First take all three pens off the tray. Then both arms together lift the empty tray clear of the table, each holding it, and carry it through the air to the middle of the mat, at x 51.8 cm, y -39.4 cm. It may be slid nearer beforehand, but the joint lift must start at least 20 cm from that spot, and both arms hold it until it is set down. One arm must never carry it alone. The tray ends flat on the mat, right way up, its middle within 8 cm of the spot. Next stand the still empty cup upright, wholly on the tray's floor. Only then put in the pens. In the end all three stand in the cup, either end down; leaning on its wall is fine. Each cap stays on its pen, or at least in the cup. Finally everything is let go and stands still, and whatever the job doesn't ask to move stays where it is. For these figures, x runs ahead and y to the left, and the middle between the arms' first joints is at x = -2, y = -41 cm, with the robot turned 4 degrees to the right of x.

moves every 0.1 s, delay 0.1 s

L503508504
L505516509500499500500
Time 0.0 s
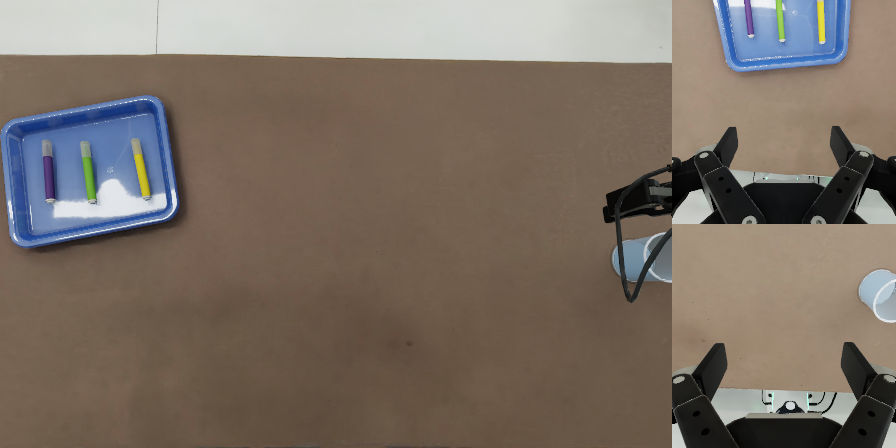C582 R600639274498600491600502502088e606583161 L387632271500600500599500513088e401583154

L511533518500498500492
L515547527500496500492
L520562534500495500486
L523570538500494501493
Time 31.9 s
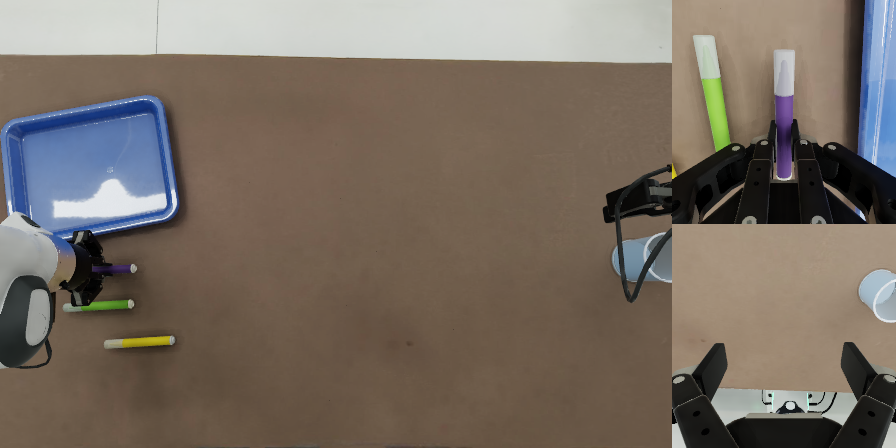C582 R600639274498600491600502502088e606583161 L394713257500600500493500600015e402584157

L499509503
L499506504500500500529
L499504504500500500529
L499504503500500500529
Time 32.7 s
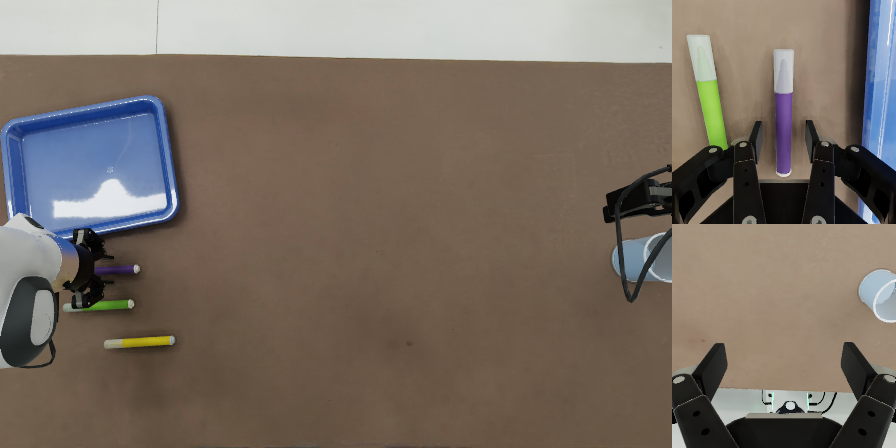C582 R600639274498600491600502502088e606583161 L394714258500600500493500600044e402584157

L493447506
L477441518499499500507
L461443528499498500507
L444462539498497500514
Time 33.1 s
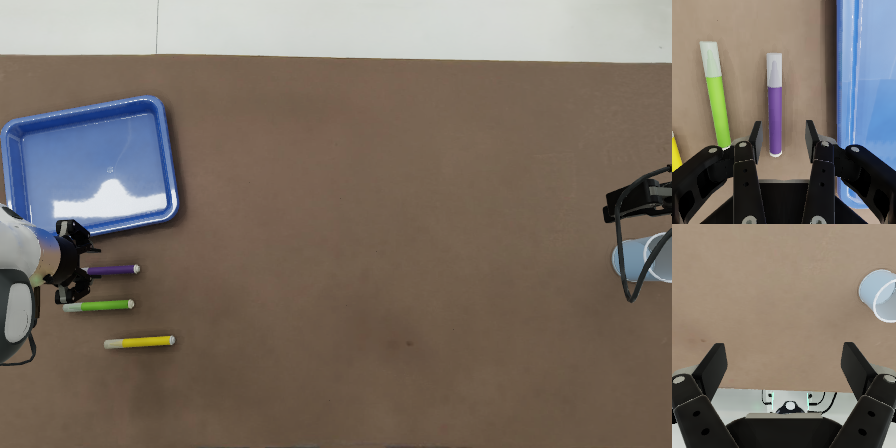C582 R600639274498600491600502502088e606583161 L390700262499600502491498600051e401583155

L435481547497497499507
L431497554497498499514
L431507559496498499507
L433511562495498498514
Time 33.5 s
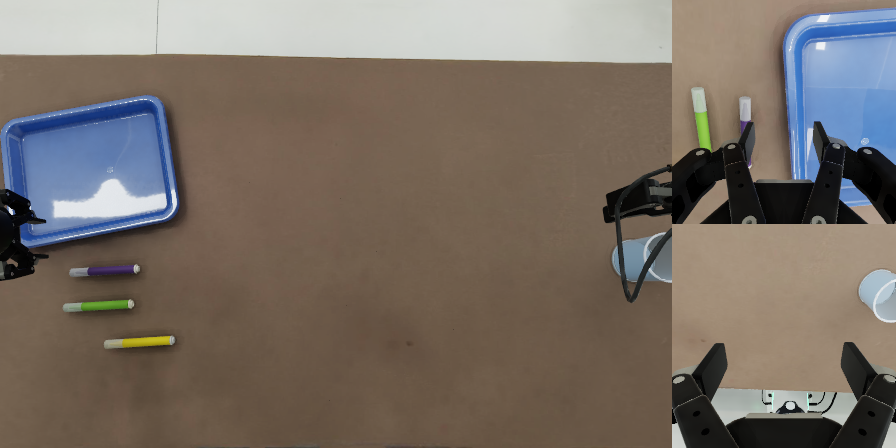C582 R600639274498600491600502502088e606583161 L370692273498600504485496599065e398586162

L435510564495498498507
L436508564496498497514
L437506564497498496508
L444511559498499495512
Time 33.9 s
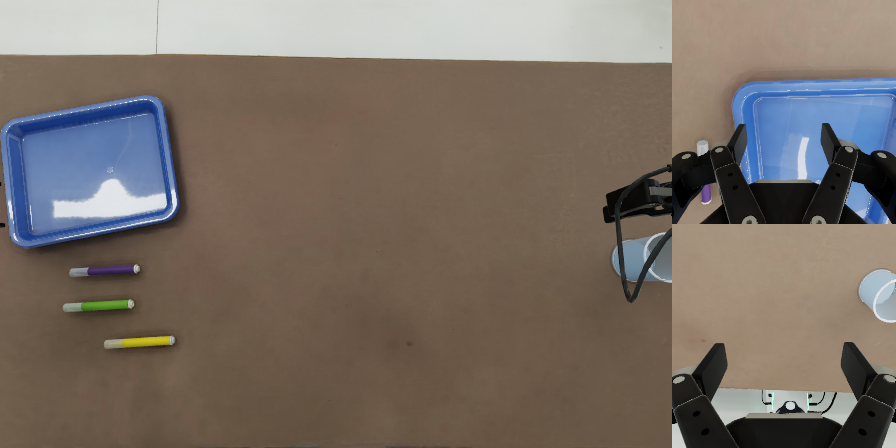C582 R600639274498600491600502502088e606583161 L349693289496600501480498598079e391594179

L449517554498500495506
L464528542498501495506
L477536533498501495500
L490535522499502495500
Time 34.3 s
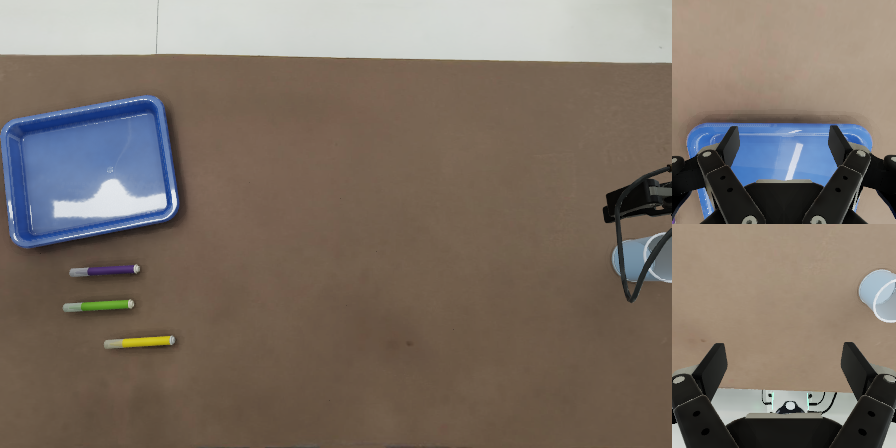C582 R600639274498600491600502502088e606583161 L334699300496600500477499597085e385605191

L498529515499502495500
L501517510500503496500
L501508509501503496500
L501503508501503496500
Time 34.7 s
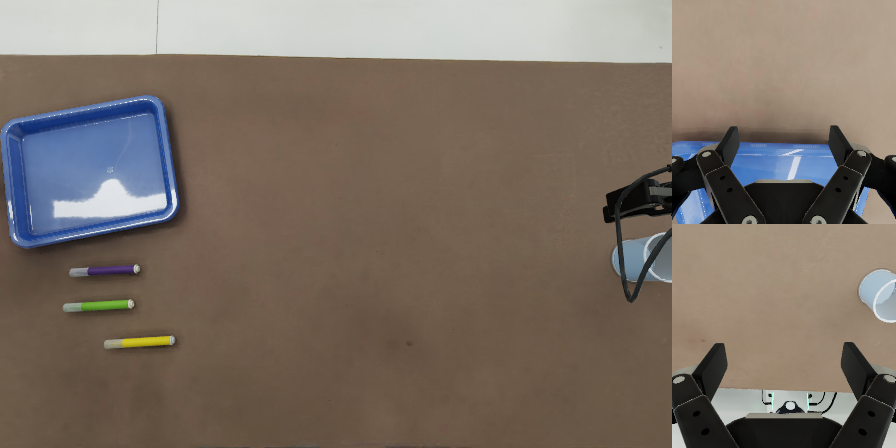C582 R600639274498600491600502502088e606583161 L333705302496600498477501597085e384610196

L502502508501503496500
L502503507501503496500
L502504506501503496500
L502505506501503496500
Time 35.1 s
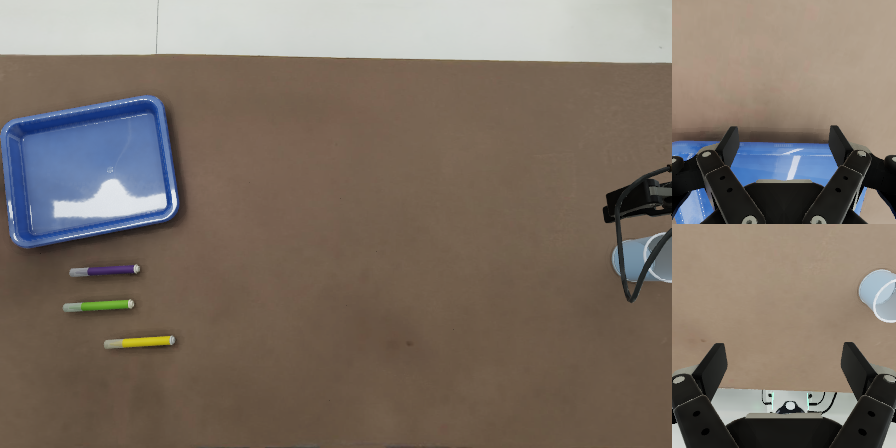C582 R600639274498600491600502502088e606583161 L333705302496600499477500597085e383610196

L502505506501503496500
L502505506501503496500
L502505506501503496500
L502505506501503496500
L501504505500502497500
L499504505
L500503503
